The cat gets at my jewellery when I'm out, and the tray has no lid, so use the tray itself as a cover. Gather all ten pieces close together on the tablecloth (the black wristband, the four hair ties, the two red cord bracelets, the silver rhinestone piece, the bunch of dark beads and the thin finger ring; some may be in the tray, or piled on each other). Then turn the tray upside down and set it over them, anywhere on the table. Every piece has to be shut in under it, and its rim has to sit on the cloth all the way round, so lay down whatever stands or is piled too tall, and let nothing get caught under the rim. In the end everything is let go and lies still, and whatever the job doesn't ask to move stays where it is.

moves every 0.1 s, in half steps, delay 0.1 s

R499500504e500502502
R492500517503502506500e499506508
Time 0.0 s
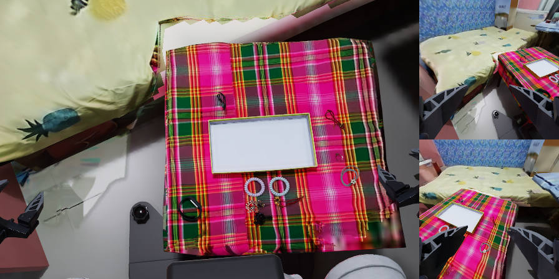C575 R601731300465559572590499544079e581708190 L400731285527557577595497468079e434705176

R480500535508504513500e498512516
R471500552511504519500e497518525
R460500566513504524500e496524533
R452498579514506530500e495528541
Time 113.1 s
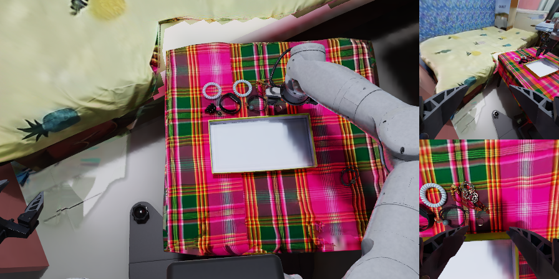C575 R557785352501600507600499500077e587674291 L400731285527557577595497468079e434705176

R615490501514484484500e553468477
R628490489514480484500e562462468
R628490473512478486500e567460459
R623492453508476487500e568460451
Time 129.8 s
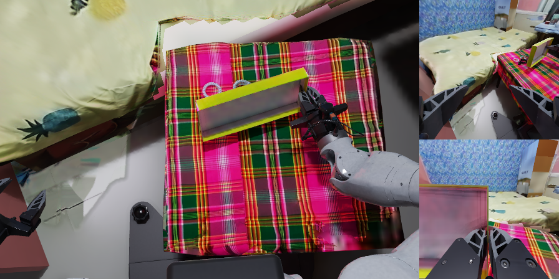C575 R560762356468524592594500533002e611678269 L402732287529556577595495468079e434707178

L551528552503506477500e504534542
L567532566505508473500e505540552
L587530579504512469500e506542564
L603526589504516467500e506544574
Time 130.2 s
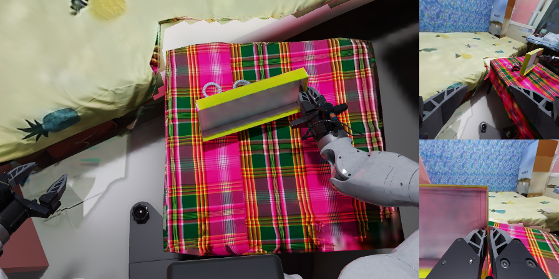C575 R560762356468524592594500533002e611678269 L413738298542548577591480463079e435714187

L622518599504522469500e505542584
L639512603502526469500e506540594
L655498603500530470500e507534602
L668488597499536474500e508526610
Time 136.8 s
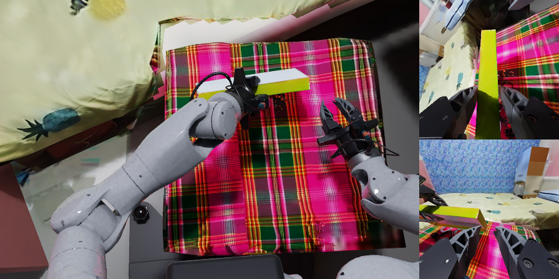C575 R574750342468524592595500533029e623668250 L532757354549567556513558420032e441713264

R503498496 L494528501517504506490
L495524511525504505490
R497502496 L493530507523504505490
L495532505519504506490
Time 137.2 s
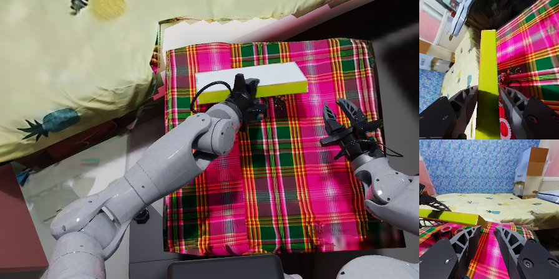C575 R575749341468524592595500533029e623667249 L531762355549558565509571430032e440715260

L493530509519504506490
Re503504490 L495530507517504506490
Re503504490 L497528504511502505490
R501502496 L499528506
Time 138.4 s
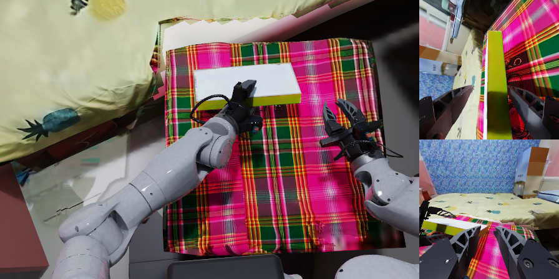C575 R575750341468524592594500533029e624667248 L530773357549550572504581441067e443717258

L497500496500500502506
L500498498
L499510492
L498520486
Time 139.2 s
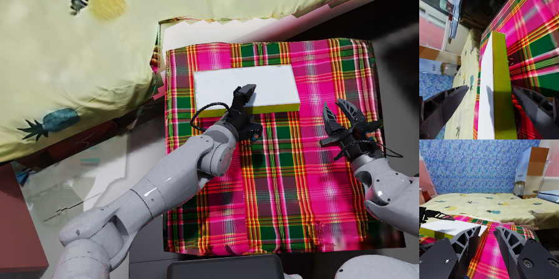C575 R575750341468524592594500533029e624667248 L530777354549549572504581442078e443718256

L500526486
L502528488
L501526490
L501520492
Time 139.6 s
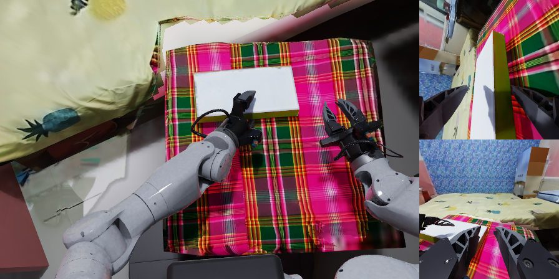C575 R575750341468524592594500533029e624667248 L531782351549550572504581441078e445719254

L501516494
L502510486
L503504475
L500500472
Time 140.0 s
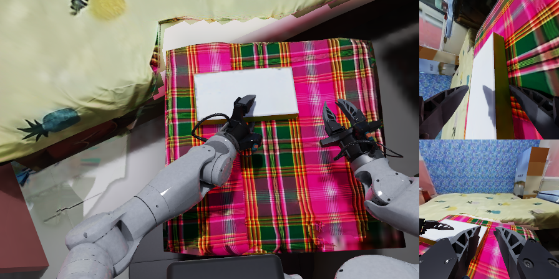C575 R575750341468524592594500533029e624667247 L531785349549550572504581441078e445720253

R508474503 L495476460
R515448506 L487450449
R522432511 L483428436
R520430512 L479416430
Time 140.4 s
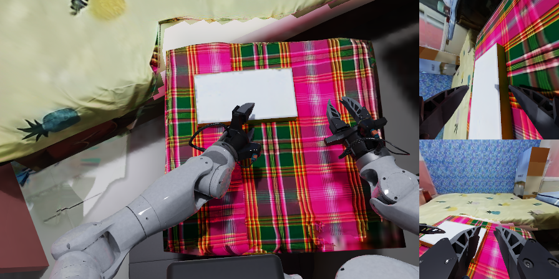C575 R576744341468525591594500533029e625663244 L529778340548550572504581441078e438720248

R513456508 L490448457
R507482505 L502484486
R500498502
L498502498
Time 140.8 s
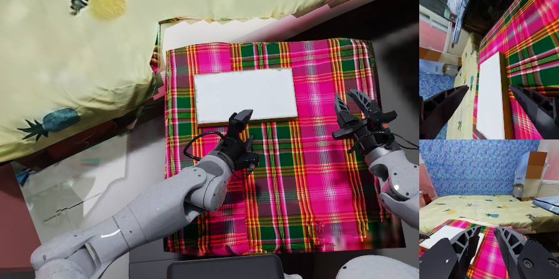C575 R578737342468524592594500533029e626659240 L527769333549549572504581442078e430719244

L498502498
L498504498
L498504498
hold
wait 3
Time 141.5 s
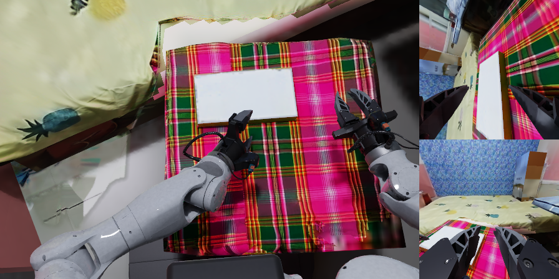C575 R578737342468524592594500533029e626659240 L527769333549550572504581441078e430719244

hold
hold
hold
hold
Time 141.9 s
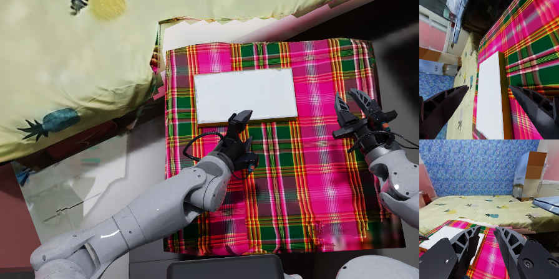C575 R578737342468524592594500533029e626659240 L527769333549550572504581441078e430719244

hold
hold
hold
hold
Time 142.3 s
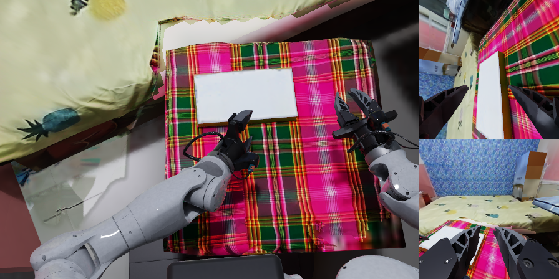C575 R578737342468524592594500533029e626659240 L527769333549550572504581441078e430719244

hold
hold
hold
hold
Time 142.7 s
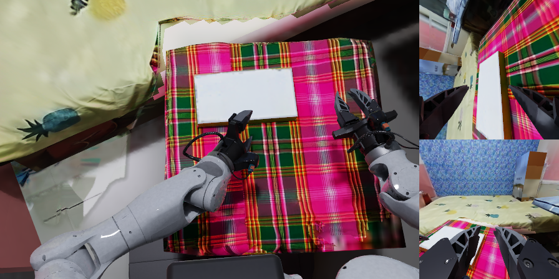C575 R578737342468524592594500533029e626659240 L527769333549550572504581441078e430719244

done
